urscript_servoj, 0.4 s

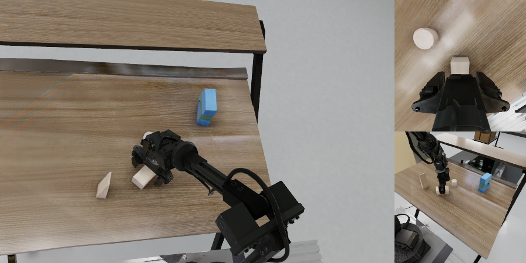R joints 22 8 34 -1 47 67, 253 100 37, 1 -1 -100, -72 -70 0, 52. Camera -2 249 797, 40 -31 -86, -13 -95 28
servoj([0.3831, 0.1413, 0.5920, -0.0130, 0.8119, 1.1678])
rq_move(0)

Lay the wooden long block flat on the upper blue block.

servoj([0.3765, 0.1751, 0.6022, -0.0126, 0.7705, 1.1690])
